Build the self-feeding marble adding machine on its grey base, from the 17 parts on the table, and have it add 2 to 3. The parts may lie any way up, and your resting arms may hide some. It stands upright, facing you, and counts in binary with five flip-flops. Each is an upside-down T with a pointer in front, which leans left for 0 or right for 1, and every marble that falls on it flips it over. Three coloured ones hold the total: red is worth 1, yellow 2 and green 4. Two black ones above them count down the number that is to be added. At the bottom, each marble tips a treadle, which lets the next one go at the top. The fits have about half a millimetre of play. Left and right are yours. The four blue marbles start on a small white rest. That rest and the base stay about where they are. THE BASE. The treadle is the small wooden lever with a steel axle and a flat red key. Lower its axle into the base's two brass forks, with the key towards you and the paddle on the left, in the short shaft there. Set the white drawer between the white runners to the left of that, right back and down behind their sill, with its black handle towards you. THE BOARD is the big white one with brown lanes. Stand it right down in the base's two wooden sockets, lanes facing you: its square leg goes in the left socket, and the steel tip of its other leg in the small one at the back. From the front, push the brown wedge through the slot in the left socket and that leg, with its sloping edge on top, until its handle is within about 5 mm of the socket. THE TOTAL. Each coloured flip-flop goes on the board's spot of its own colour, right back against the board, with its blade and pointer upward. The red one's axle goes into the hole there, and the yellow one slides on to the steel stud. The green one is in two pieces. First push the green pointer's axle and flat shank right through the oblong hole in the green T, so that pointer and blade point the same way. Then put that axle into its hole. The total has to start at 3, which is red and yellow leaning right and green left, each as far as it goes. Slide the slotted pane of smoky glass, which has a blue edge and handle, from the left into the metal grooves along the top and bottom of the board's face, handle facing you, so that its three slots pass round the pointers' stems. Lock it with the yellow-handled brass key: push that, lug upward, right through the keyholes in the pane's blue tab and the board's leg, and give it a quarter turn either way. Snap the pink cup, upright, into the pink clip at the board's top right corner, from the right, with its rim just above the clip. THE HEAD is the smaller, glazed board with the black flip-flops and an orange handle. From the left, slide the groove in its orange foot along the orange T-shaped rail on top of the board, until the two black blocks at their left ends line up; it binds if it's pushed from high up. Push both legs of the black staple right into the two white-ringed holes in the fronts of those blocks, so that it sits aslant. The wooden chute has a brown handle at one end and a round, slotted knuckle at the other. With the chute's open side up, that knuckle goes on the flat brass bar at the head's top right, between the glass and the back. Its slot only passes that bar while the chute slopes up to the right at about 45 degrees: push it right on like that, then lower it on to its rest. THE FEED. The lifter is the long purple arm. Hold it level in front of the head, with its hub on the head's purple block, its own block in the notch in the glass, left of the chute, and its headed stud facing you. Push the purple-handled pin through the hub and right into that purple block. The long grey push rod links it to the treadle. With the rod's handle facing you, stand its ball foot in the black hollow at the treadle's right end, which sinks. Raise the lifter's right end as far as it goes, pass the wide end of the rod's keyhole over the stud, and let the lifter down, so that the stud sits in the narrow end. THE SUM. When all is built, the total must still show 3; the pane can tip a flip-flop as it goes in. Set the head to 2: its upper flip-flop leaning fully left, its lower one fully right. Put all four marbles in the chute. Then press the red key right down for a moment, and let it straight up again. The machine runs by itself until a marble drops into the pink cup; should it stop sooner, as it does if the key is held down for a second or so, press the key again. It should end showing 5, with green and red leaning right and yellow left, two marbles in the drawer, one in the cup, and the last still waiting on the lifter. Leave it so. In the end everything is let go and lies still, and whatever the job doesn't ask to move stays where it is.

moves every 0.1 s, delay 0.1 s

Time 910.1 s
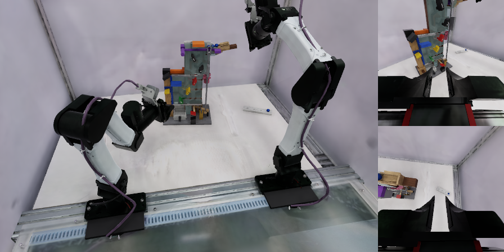C540 R564591486498552585597479515028 L477634446555483582583497444036

R524529508495503501500
R521522506496503501500
R520520504497503502500
R520519504497503503500
R525526503496504503500
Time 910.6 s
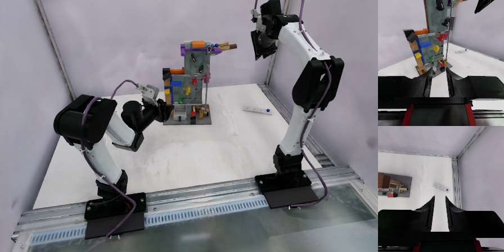C540 R572602488501560580597481513028 L477634446555483582583497444036

R521521503496504502500
R521522501496503502500
R520521500497503503500
R525530498495503503500
R521523498496503503500
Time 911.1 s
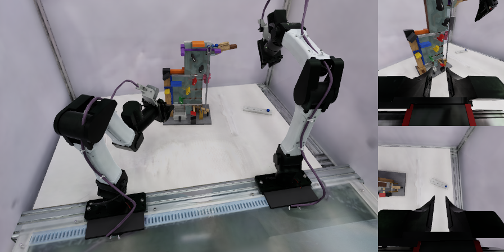C540 R583614488505567574598484508028 L477634446555483582583497444036

R520522497497503503500
R519521497498503504500
R523528495496504504500
R519522496497504503500
R516523498497503504500
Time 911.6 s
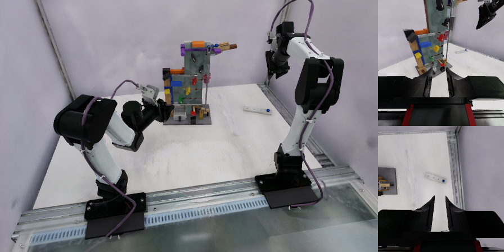C540 R591624485506572569599488503028 L477634446555483582583497444036

R513526500496502504500
R516534500494503505500
R520540499493504505500
R519546503492505506500
R516552506492505507500
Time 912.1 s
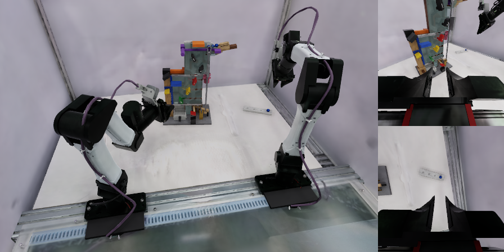C540 R599636483507577564600493497028 L477634446555483582583497444036

R515553510493506508500
R509539509496505507500
R505534517498504505500
R501532525500503504500
R500538532500503504500
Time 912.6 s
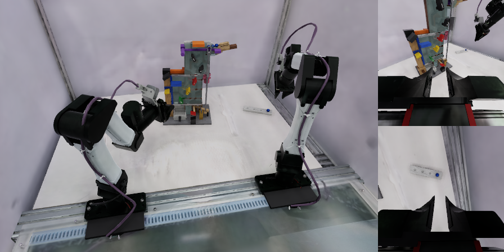C540 R604650487506581559600498493028 L477634446555483582583497444036

R500533525499503504500
R498528526500503502500
R496519527502503501500
R495516530503502500500
R496516529502503499500
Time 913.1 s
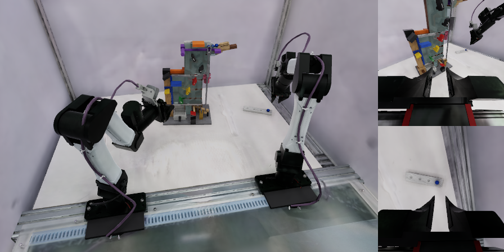C540 R603661494505582557600500492028 L477634446555483582583497444036

R498513526502503499500
R500507520502503499500
R500506516502503499500
R500507512
R499509512500502500500
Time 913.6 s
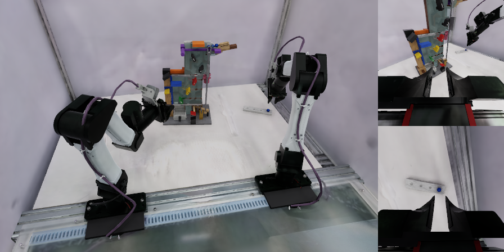C540 R603664499505581559600499492028 L477634446555483582583497444036

R498512510
R498514509
R497513509
R497509509
R498507508
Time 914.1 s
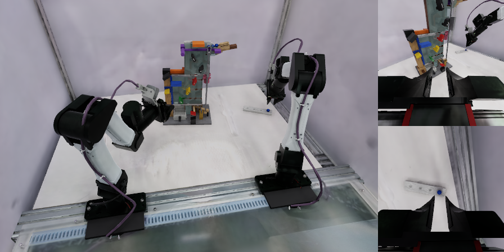C540 R602667501505581559600499493028 L477634446555483582583497444036

R499506506
R499506506
R499506505
R499506505
R499505504
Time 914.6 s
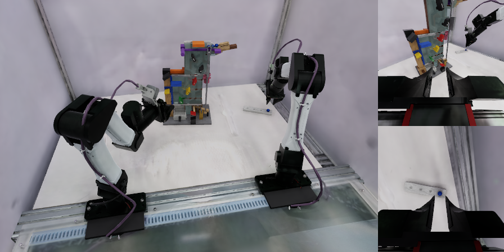C540 R602669501505581558600500492028 L477634446555483582583497444036

R500502503
R501498502
R501497502
R501498501
hold
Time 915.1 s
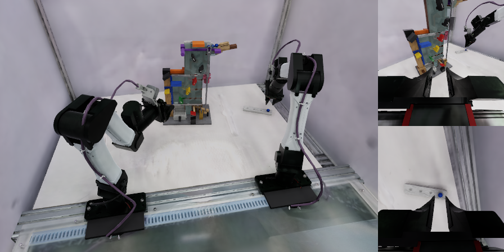C540 R602669503506581558600499490028 L477634446555483582583497444036

hold
R500501498
hold
hold
hold
R500501498
R500501499
R500501499
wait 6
R500507498
R500513498
R500518497
R500520497
R500519499
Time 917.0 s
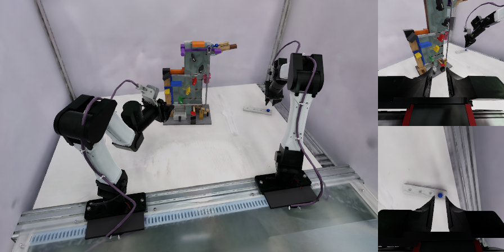C540 R602671502506581558600499490028 L477634446555483582583497444036

R500514501
R501512502
R500511501
R500511500
R500512499
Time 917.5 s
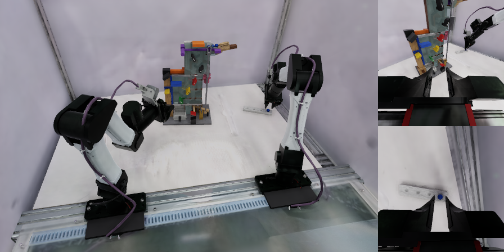C540 R602675502506581558600499490028 L477634446555483582583497444036

R500511500
R500509500
R500508500
R500506499
R500506499
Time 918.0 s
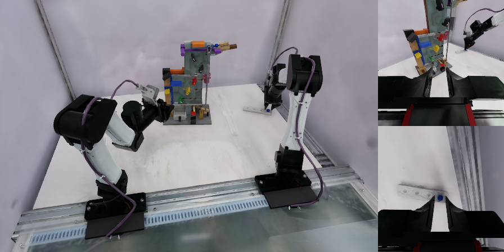C540 R602676502506581558600499490028 L477634446555483582583497444036

R500506499
R500506499
R500505499
R500504499
hold
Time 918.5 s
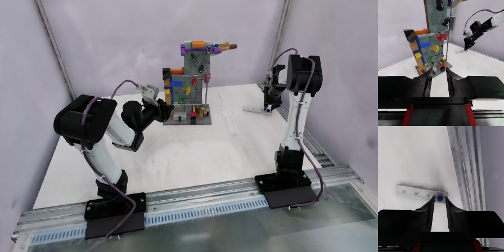C540 R602678501506581558600499490028 L477634446555483582583497444036

hold
R501499501500500501472
R501499500500500501472
R501500500500500501483
R500500500499499500485
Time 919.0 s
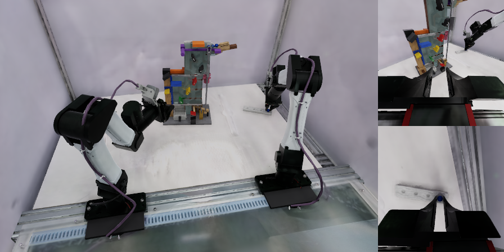C540 R602678502506581558600499490016 L477634446555483582583497444036

R499500500499499500485
R499500500500499500485
R499481503501499500490
R498463505503499499490
R495452505504499498490
R493444505505499497490
R484432503507497496490
R476423504509496495490
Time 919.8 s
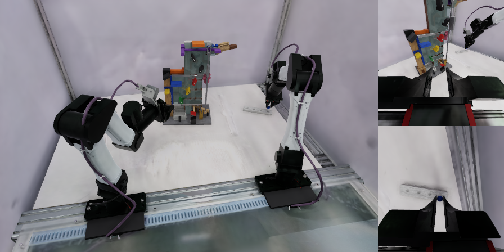C540 R601670503506581558600499491016 L477634446555483582583497444036

R470417502511495494490
R468415498511495494490
R470417492511496494490
R471419488510496494490
R473422482510497495490
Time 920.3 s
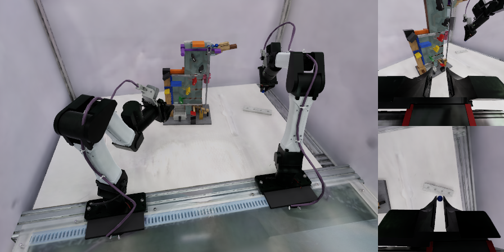C540 R588648504503574567600495500016 L477634446555483582583497444036

R473422479510497495490
R474424474511497495490
R476423471511498496490
R478425466511498496490
R480425463511498497490
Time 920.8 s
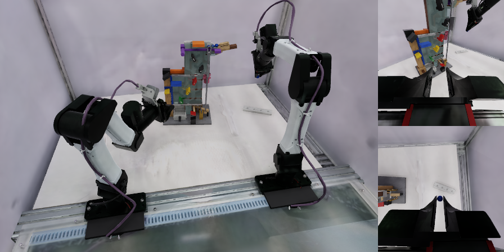C540 R575622497500566575599490509016 L477634446555483582583497444036

R482428459511498497490
R484430456511498498490
R483432456513497498490
R482433458514496498490
R480443472515496498490
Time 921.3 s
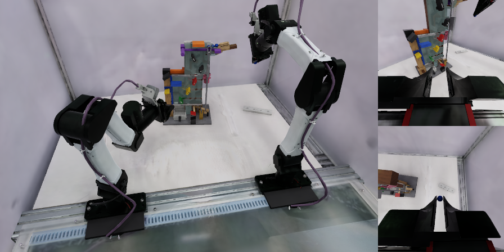C540 R565600484494556583598487516016 L477634446555483582583497444036

R480451485515497499490
R481459497515498499490
R480461503516498499490
R474457506518497501490
R468454508520496502490
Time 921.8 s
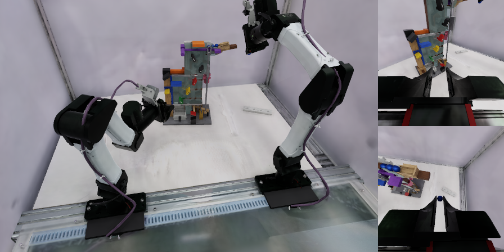C540 R556590480488547588596484522016 L477634446555483582583497444036

R466456509519496503490
R460451506521495504490
R456445502522495506490
R463455508520496507490
R474467515516498507490
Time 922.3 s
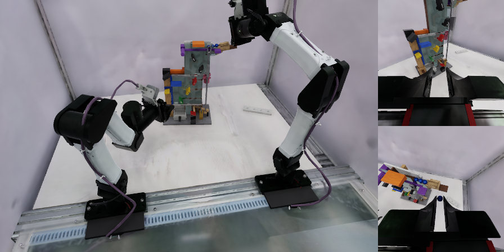C540 R538580480477532592594482530016 L477634446555483582583497444036

R487480522512500505490
R491489522508501504490
R493492519507500503490
R496490512506500503490
R500488509506501503490
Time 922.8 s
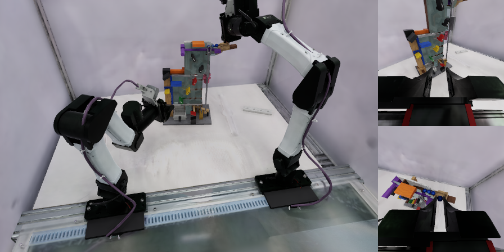C540 R531579487473524593593483531016 L477634446555483582583497444036

R501489509506501503490
R502491510505502503490
R502494511504502503490
R502496511503502502490
R502496510503502503490
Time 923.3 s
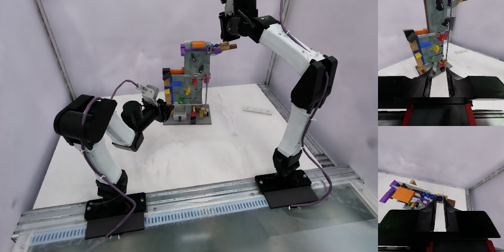C540 R531579489474522594594483530016 L477634446555483582583497444036

R502493507504501503490
R501490504504501503490
R501489502505501503490
R501490502504501503490
R501490502504501503490
